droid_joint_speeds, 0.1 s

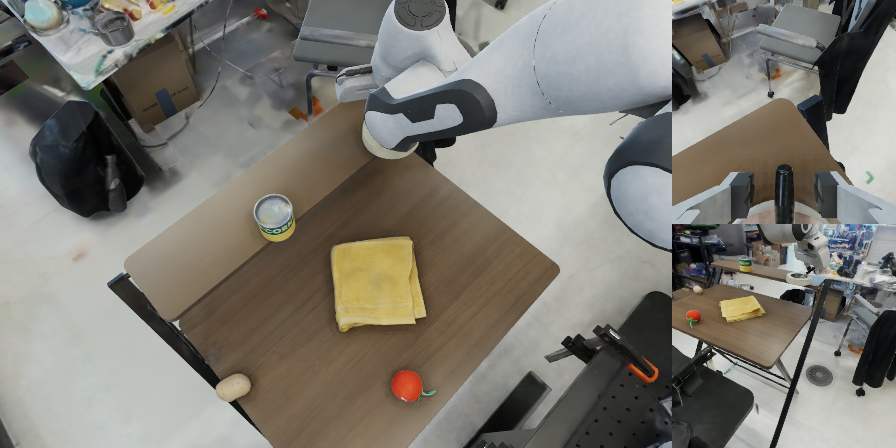R joints -3 58 -8 -81 -4 158 71, 768 -142 173, 32 -19 -93, -48 -88 1, 40. Camera 349 324 812, 36 -29 -89, -64 -77 -1

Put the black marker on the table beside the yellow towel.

[0.00, 0.00, 0.00, 0.00, 0.00, 0.00, 0.00, 0.56]
